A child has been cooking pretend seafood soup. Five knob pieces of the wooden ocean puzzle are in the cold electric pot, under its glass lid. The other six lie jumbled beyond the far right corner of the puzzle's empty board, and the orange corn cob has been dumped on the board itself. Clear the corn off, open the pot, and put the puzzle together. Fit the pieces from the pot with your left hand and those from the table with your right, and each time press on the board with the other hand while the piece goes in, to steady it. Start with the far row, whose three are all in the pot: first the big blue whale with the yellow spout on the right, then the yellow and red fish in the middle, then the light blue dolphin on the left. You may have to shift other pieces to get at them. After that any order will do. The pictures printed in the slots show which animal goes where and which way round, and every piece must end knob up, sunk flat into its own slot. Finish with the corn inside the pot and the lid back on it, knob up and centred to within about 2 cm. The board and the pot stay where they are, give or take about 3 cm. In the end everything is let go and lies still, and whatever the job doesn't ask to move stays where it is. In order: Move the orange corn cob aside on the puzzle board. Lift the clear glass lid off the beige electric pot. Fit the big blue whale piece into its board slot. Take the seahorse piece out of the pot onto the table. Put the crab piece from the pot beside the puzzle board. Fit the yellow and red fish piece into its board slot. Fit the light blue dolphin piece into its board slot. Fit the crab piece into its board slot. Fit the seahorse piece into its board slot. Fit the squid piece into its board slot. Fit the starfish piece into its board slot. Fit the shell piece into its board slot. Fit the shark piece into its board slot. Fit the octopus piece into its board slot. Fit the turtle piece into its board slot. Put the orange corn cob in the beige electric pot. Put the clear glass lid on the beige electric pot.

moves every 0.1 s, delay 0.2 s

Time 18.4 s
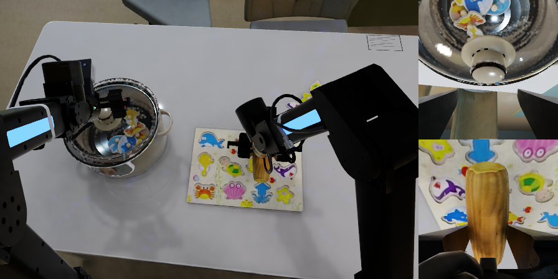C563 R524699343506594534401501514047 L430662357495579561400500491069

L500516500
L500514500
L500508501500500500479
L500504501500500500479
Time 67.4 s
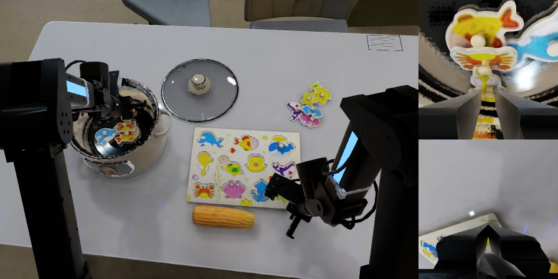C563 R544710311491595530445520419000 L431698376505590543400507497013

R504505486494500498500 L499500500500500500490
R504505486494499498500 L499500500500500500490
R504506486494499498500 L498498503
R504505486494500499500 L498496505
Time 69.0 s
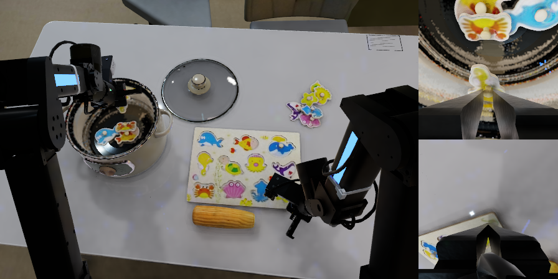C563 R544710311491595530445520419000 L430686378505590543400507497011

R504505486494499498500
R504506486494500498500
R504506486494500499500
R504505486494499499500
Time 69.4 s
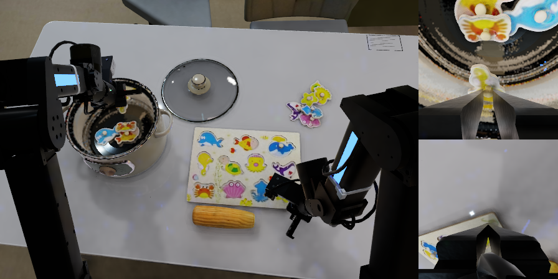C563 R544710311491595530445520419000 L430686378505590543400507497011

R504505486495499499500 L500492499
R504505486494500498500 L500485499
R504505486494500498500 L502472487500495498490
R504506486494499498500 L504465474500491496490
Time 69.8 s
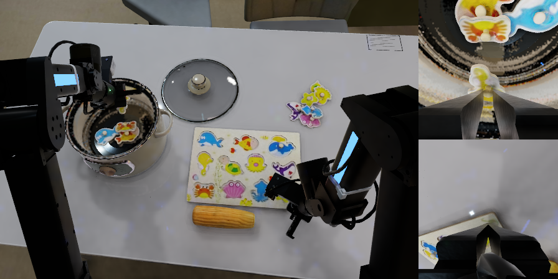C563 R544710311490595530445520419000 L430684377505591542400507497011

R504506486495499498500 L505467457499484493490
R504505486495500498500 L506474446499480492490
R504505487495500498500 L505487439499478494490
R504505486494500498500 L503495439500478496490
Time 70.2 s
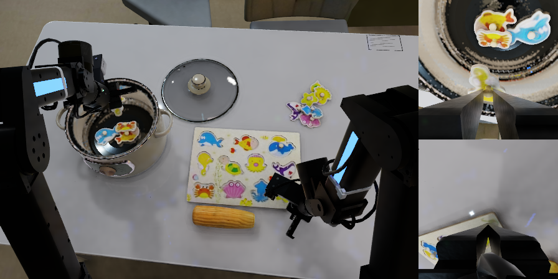C563 R544710311491595530445520419000 L432672362505591542403514481011

R504505486494500499500 L501501439501478498490
R504506486494499499500 L501502439502478498490
R504505486495499499500 L501507443503479500490
R504505486495500498500 L500512447503481502490
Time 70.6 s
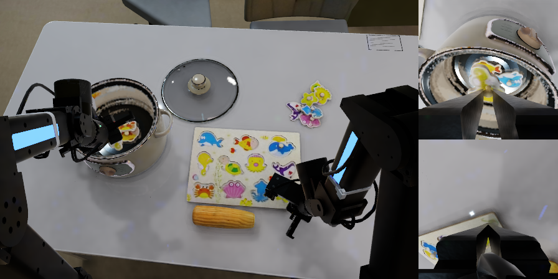C563 R544710311491595529445520419000 L434672339499592540410517459011

R504505486494500498500 L499530459502486506490
R504506486494499498500 L499544470502490510490
R504506486494499498500 L500553479503493513490
R504505486495500498500 L499553484505494514490
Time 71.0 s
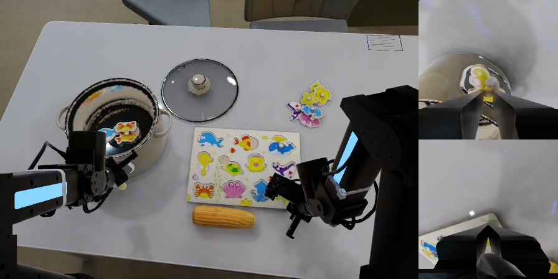C563 R544710311491595529445520419000 L435685315486592537419511442011

R504505486495500499500 L498546491507495511490
R504505486494500499500 L498539497507495509490
R504505486494499499500 L498524503507496505490
R504506486494499498500 L497513503505497503490
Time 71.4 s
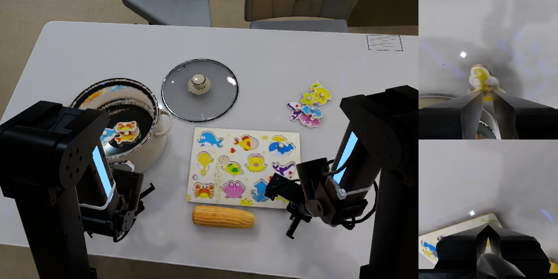C563 R544710311491595530445520419000 L436704309474589536420501440011

R504505486495500498500 L497506503503498502490
R504505486494500498500 L497504500
R504506486494499498500 L496502499
R504506486494499498500 L496502498
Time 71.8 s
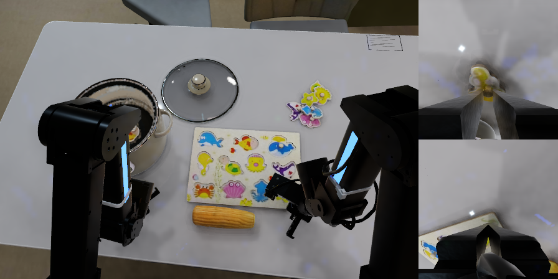C563 R544710311491595530445520419000 L437710310471587539421502439011

R504505486495500499500 L496500498
R504505486495500499500 L496499498
R504505486495499498500 L496499498
R504505486494499498500 L496498498
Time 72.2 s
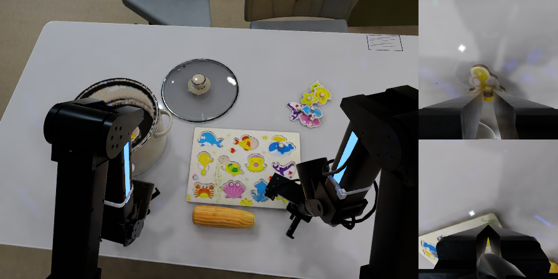C563 R544710311491595530445520419000 L437712310471587540421502439011

R504506486494499498500 L497498497
R504506486494500498500 L496499497
R504505486494500499500 L497499498
R504505486495499499500 L498499498
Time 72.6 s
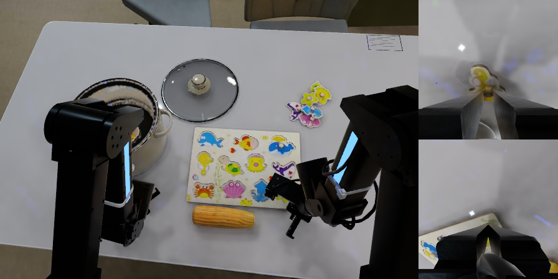C563 R544710311491595530445520419000 L436712310471587540421502438011

R504506486494499498500 L499499499
R504505486494500498500
R504505486494500498500
R504506486495500498500
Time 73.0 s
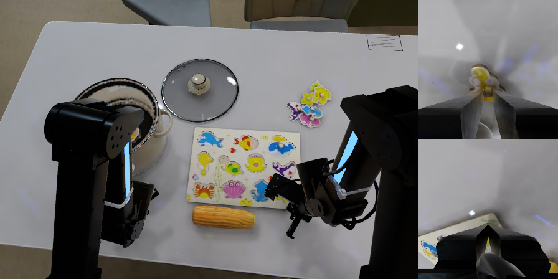C563 R544710311491595530445520419000 L436711310469587539422501438011

R504505486495499498500
R504505487495500499500
R504505486494500499500
R504505486494499499500
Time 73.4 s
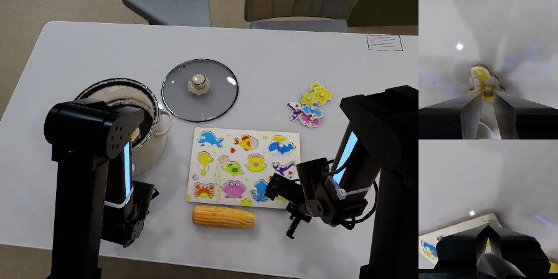C563 R544710311491595530445520419000 L436711310469587540422501438011

R504506486494499498500
R504506486494500498500
R504505486494500498500
R504505486495499498500 L500500499500500500514
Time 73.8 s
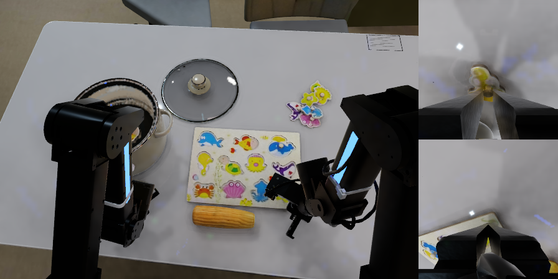C563 R544710311491595530445520419000 L436711310469587540422501438011

R504506486495500498500 L499500499499500500507
R504505486495500498500 L499499499499499500510
R504505486494500499500 L500499499499499500505
R504505486494500499500 L500494499500500500507
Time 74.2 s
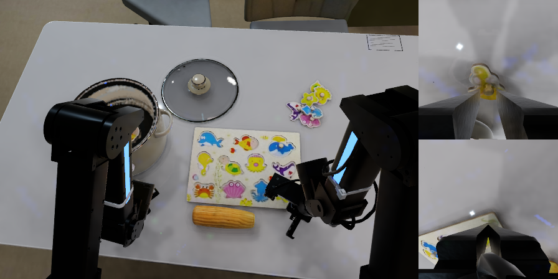C563 R544710311491595530445520419000 L436711310469587539422500438019

R504506486494499499500 L500489499500500500505
R504506486494499498500 L500488499500500500505
R504505486494499498500 L499490499
R504505486494500498500 L497487500
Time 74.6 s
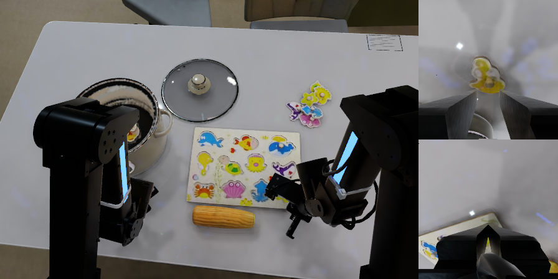C563 R544710311491595530445520419000 L436707310469586540422501437027

R504506486494500498500 L495483503
R504505486495499498500 L490469513
R504505486495499499500 L485457522
R504505486495500499500 L488449528497502500500
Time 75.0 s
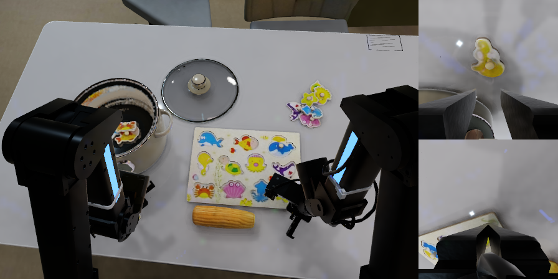C563 R544710311491595529445520419000 L434699313468586541423502436028

R504506486494500499500 L494448525494503500500
R504506486494499498500 L501457531490509499500
R504505486494499498500 L503466539487514498500
R504505486494500498500 L506480549482524496500
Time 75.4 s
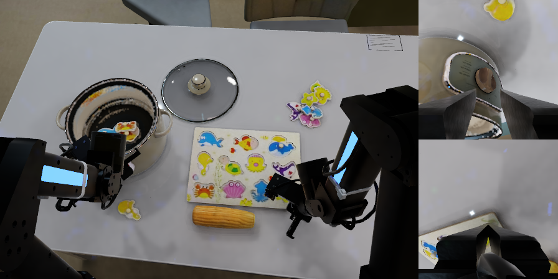C563 R544710311490595530445520419000 L430678327469586540422501438028

R504506486494500498500 L506490557479531495500
R504506486494499498500 L507504556480536493500
R504505486495499498500 L507513552482537492500
R504505486495499499500 L505532540484537490500
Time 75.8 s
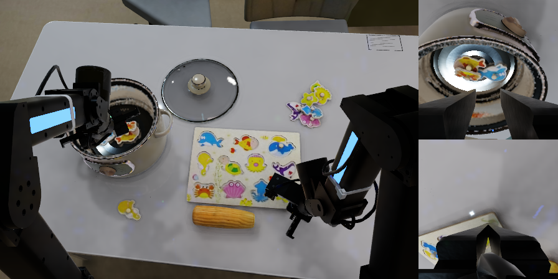C563 R544710311491595529445520419000 L431672351485595529406495467028

R504505486494500499500 L504546533486536489500
R504505486494500499500 L504548518490526491500
R504506486494500498500 L505541509495517493500
R504506486495499498500 L505526505499508496500
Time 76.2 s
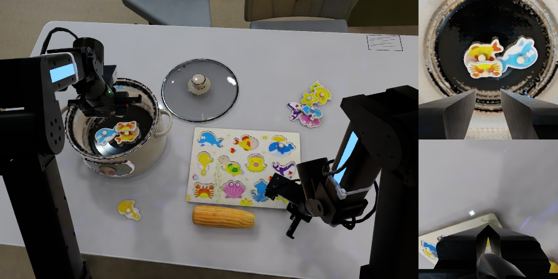C563 R544710311490595530445520419000 L431687364503599513400502507028

R504505486495499498500 L503517505501504497500
R504505487495499498500 L503508505501502497500
R504505486494500498500 L503504503
R504505486494500498500 L503502502
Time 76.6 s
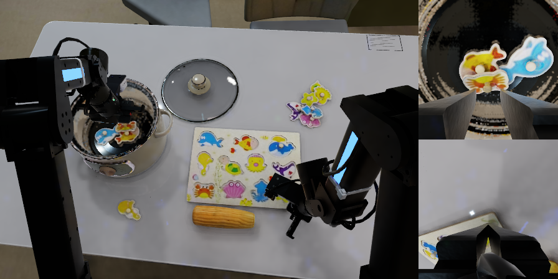C563 R544710311490595530445520419000 L431694365505599511401504513028

R504506486494499498500 L503502502
R504506486494499498500 L503502502
R504505486494500498500 L503502501
R504505486494500499500 L502502500
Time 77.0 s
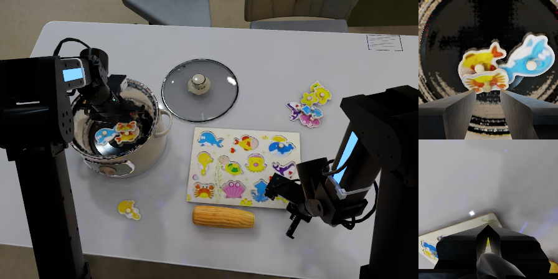C563 R544710311491595530445520419000 L431694365506599512401504514028

R504506486495499499500
R504505486495499499500
R504505487495500498500
R504506486494500498500
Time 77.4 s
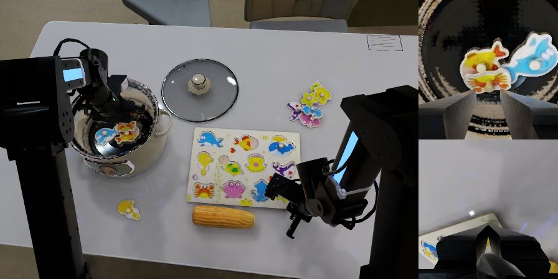C563 R544710311490595530445520419000 L432695365508599511401506514028

R504505486494500498500
R504505486494499498500
R504506486494499498500 L500503500
R504506486494500498500 L500506500500499501500
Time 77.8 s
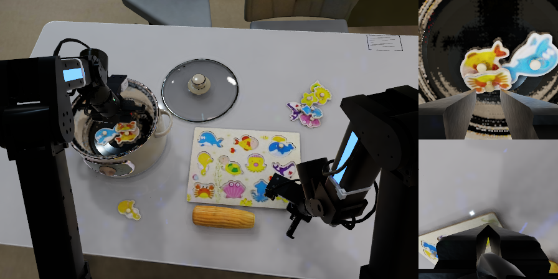C563 R544710311491595530445520419000 L432695365508599511401507514028

R504505486495500498500 L501505500
R504505486495499498500 L500505501
R504505486494499499500 L500507501
R504506486494500499500 L500506501
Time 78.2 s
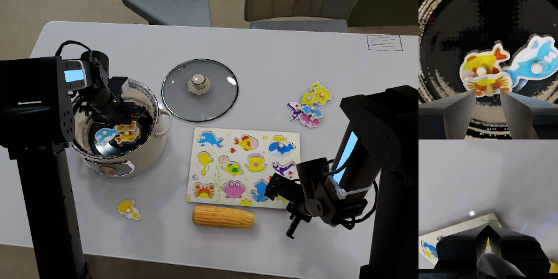C563 R544710311491595530445520419000 L432696365508599511401507514028

R504506486494500499500 L500506501
R504505486495500498500 L500507502
R504505486495499498500 L500508501
R504505486494499498500 L500500500500500500500
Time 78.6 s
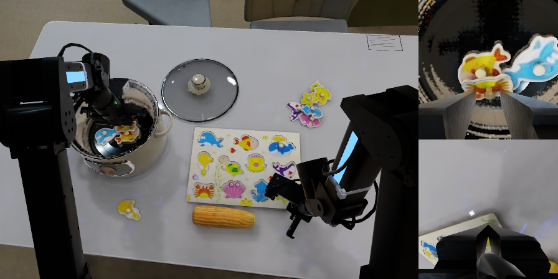C563 R544710311491595530445520419000 L432698366508599512401506514028

R504505486494500499500 L500500500
R504506486494500499500
R504506486495499498500
R504505486495499498500 L500499499500499500485
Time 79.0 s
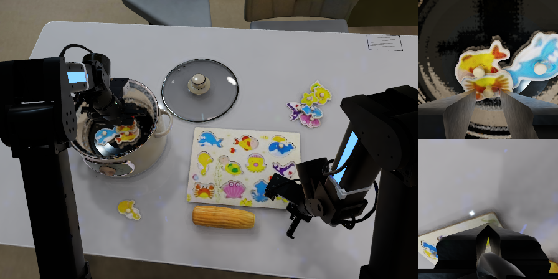C563 R544710311491595529445520419000 L432699366508599512401506514028

R504505487495500498500 L500498500500499500485
R504506486494500498500 L500498500500500500478
R504505486494499498500 L500498500500500500485
R504505486494499499500 L500498501501500500490
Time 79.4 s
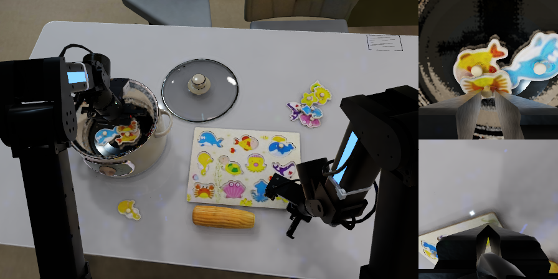C563 R544710311491595530445520419000 L432699366508599512401507514013

R504506486494500499500 L500498501501500500490
R504506486494500499500 L500498501501500500490
R504505486495500498500 L500494501
R504505486495499498500 L500490501
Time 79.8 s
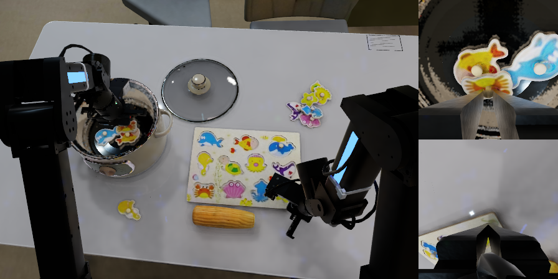C563 R544710311490595530445520419000 L432699366508599512401507514011

R504505486494499498500 L500482501
R504505486494500498500 L500478500
R504506486494500498500 L500474500
R504506486495500499500 L500473500
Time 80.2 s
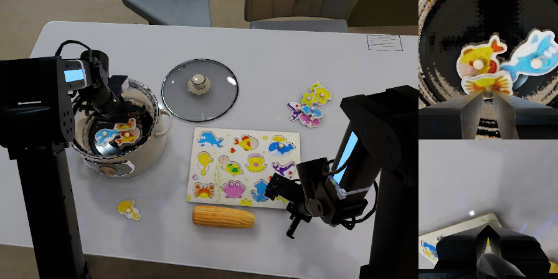C563 R544710311491595530445520419000 L432695366508599512401506514011

R504505486495500499500 L500483499
R504505487495500499500 L500494499
R504505486494499498500
R504505486494499498500
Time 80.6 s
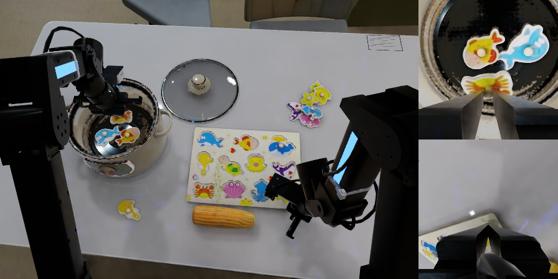C563 R544710311491595530445520419000 L432687366508599513401506514011

R504506486494500498500
R504506486494500499500
R504505486494499499500
R504505486494499499500
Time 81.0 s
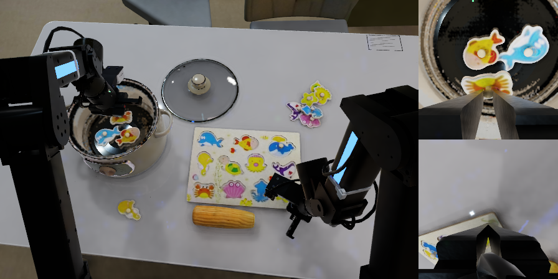C563 R544710311491595530445520419000 L432687366508599513401506514011

R504506486494500498500
R504505486495500498500
R504505486495499498500 L501492499
R504505486494499498500 L501484499
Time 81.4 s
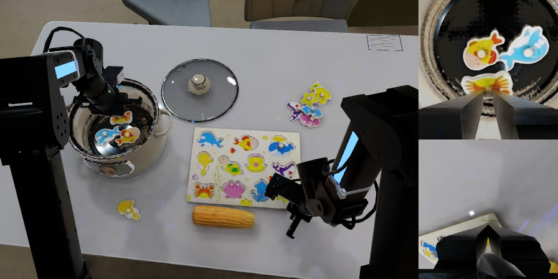C563 R544710311490595529445520419000 L432687366508599513401506514011

R504505486494500498500 L508471487500496500490
R504506486494500498500 L514462476500492499490
R504506486495499498500 L522466459500487499490
R504505486495499499500 L525474449500484499490
